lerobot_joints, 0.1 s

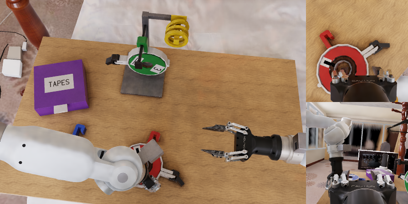R joints 10 28 -68 79 85 32 -73, 440 -126 300, -5 100 0, 100 5 7, 60. L joints -35 -56 86 -121 -135 32 -52, 359 11 122, 19 -19 -96, -67 -74 1, 67. Camera 151 -32 1072, 44 7 -90, 17 -99 0
{"right_j1.pos": 10.0, "right_j2.pos": 28.0, "right_j3.pos": -68.4, "right_j4.pos": 79.3, "right_j5.pos": 84.6, "right_j6.pos": 32.1, "right_j7.pos": -73.4, "right_grip.pos": 59, "left_j1.pos": -35.3, "left_j2.pos": -56.4, "left_j3.pos": 85.9, "left_j4.pos": -120.5, "left_j5.pos": -135.2, "left_j6.pos": 31.9, "left_j7.pos": -52.0, "left_grip.pos": 66}

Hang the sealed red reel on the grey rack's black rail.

{"right_j1.pos": 10.0, "right_j2.pos": 28.0, "right_j3.pos": -68.4, "right_j4.pos": 79.3, "right_j5.pos": 84.6, "right_j6.pos": 32.1, "right_j7.pos": -73.4, "right_grip.pos": 60, "left_j1.pos": -36.9, "left_j2.pos": -57.4, "left_j3.pos": 88.5, "left_j4.pos": -120.2, "left_j5.pos": -134.9, "left_j6.pos": 30.6, "left_j7.pos": -50.5, "left_grip.pos": 67}
